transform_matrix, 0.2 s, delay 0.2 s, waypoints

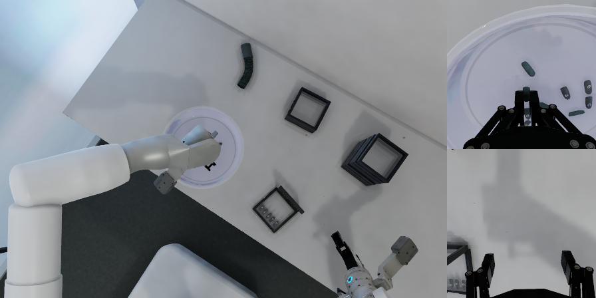R 469 -225 98, 36 12 -93, -30 -92 -24, 72. L 472 208 24, -1 0 -100, 25 97 0, 6. Camera 397 95 1158, 11 7 -99, 53 -85 0
right matrix: 0.885 -0.300 0.357 0.469 -0.363 -0.924 0.124 -0.225 0.292 -0.239 -0.926 0.098; gripper: 0.072
left matrix: -0.968 0.250 -0.006 0.472 0.250 0.968 -0.003 0.208 0.005 -0.005 -1.000 0.024; gripper: 0.006

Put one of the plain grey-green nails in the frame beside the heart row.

right matrix: 0.885 -0.302 0.355 0.469 -0.364 -0.923 0.122 -0.225 0.291 -0.237 -0.927 0.098
left matrix: -0.966 0.258 0.004 0.471 0.259 0.966 0.004 0.147 -0.002 0.005 -1.000 0.077; gripper: 0.004
